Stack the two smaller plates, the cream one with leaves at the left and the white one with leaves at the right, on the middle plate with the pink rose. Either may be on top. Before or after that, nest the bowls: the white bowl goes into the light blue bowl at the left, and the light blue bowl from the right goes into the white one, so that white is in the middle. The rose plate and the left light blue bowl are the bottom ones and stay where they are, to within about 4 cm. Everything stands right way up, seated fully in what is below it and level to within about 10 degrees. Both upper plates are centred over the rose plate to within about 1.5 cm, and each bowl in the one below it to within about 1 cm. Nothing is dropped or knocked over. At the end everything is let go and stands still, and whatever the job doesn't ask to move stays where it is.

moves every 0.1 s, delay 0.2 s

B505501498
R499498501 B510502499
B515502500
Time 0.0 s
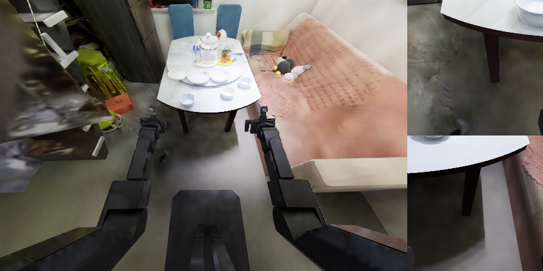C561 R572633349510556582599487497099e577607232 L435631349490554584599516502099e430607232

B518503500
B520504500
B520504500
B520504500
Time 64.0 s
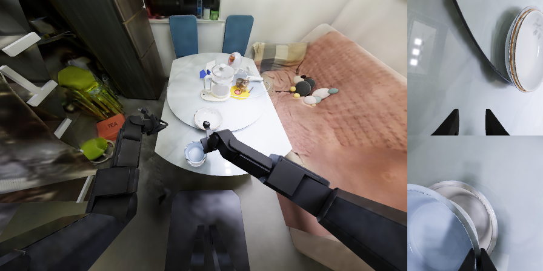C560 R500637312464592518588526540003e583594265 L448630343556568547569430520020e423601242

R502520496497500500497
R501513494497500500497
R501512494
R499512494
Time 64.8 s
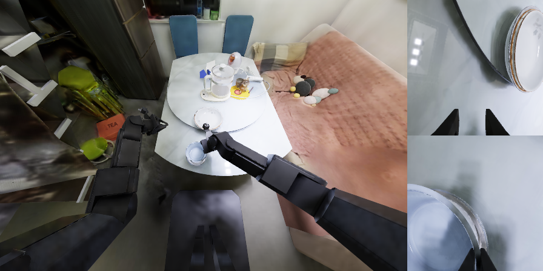C560 R501645314465592519588525541003e582595265 L448630343556568547569430520020e423601242

R500512490497501501497
R500510489497500501497
R500507490497500501497
R501506491497500500497
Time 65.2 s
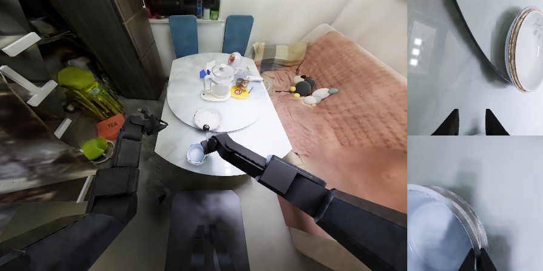C560 R501648314465592519588525541003e582595264 L448630343556568547569430520020e423601242

R501505492
R501505492
R500505493
R501503495
R501501498
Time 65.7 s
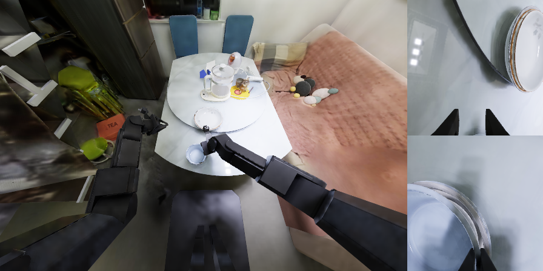C560 R501649313465592517588526541003e582595264 L448630343556568547569430520020e423601242

hold
hold
R500499499500500500517
R499498498500500500517
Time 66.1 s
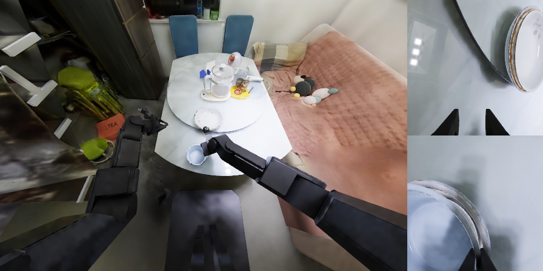C560 R501649312465592517588526541003e582596263 L448630343556568547569430520020e423601242

R502488497500500500513
R506478496
R510468496
R519468497503500501500
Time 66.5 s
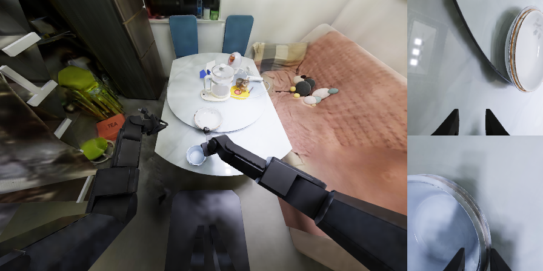C560 R501648311466593514588527539019e582595263 L448630343556568547569430520020e423601242

R524470497503500501500
R526472497503500501500
R528474497
R528475496
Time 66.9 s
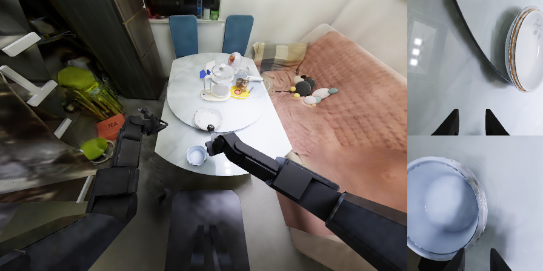C560 R507638308465593514587527540019e590593261 L448630343556568547569430520020e423601242

R528475496
R527475495
R518483499
R508490501
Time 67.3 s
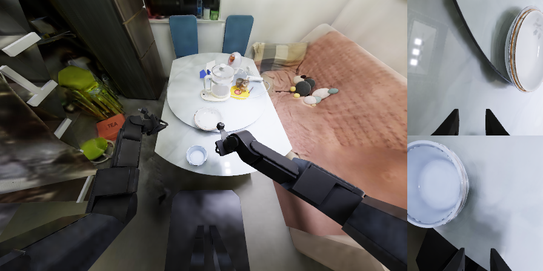C560 R516632305465593514587527541019e599590259 L448630343556568547569430520020e423601242

R501495501
R500495501
R500495501
R500495501
R500496502
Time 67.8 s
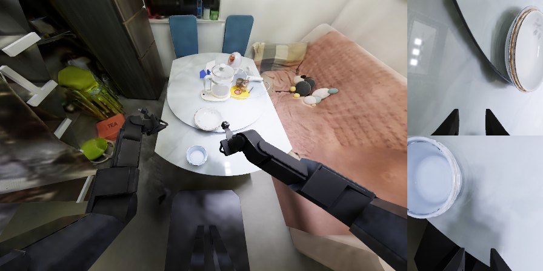C560 R521628305465592515587526541019e603588257 L448630343556568547569430520020e423601242

R501498501
R501499501
hold
hold
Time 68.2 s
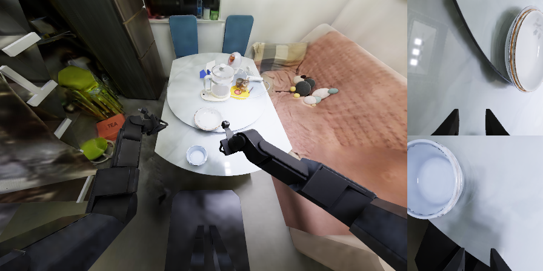C560 R521627305464592516587527541019e603588257 L448630343556568547569430520020e423601242

hold
hold
hold
hold
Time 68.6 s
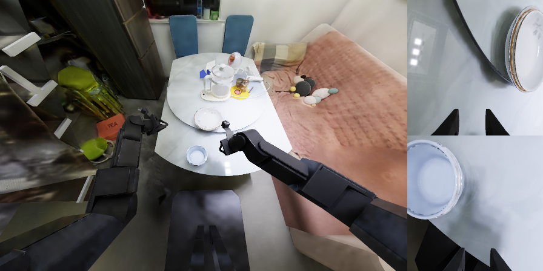C560 R521627305464592516587527541019e603588257 L448630343556568547569430520020e423601242

hold
hold
hold
hold
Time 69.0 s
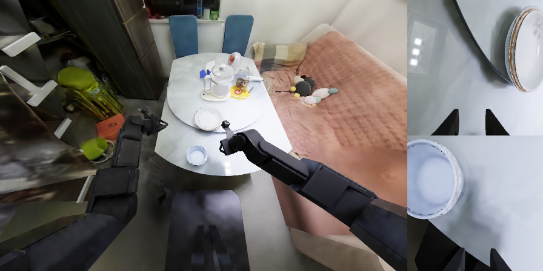C560 R521627305464592516587527541019e603588257 L448630343556568547569430520020e423601242

hold
hold
hold
hold
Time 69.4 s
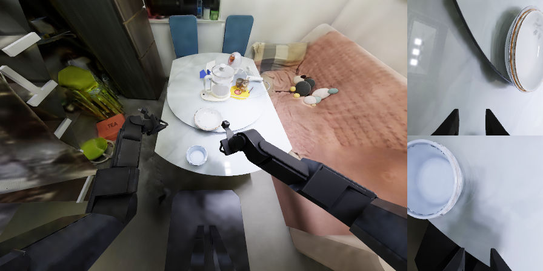C560 R521627305464592516587527541019e603588257 L448630343556568547569430520020e423601242

done
